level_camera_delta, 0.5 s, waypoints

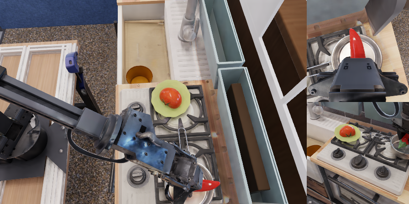R 58 438 54, 30 95 -7, -20 -1 -98, 23. Camera 515, 0 89 45, 100 0 0

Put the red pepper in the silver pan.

R504522499500501500515
